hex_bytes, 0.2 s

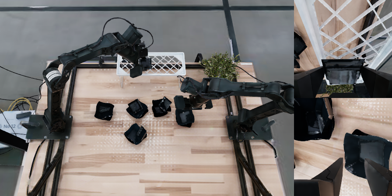R 188 939 370, -33 94 0, 94 33 14, 26. L -12 865 573, 58 81 9, -5 -8 100, 60. Camera 1049, 0 91 41, 100 0 0

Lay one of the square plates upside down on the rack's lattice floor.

78193C77C66A78C78DADE8F88AF73A8A595C7F4652
